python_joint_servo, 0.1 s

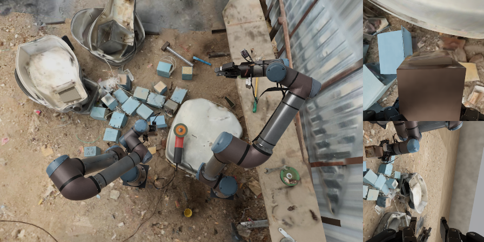R joints 67 -74 39 -10 -30 -55, 529 -136 632, 1 94 -35, -10 35 93, 38. L joints 50 -116 149 -127 -81 -140, 309 280 78, 14 9 -99, -97 -18 -15, 75. Camera -58 -27 1615, 30 4 -95, 13 -99 0
right.servo_j([1.176, -1.284, 0.689, -0.174, -0.524, -0.968])
right.gripper.move(0.038)
left.servo_j([0.874, -2.022, 2.606, -2.209, -1.416, -2.435])
left.gripper.move(0.075)

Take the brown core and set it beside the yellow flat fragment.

left.servo_j([0.863, -1.867, 2.626, -2.331, -1.425, -2.474])
left.gripper.move(0.035)
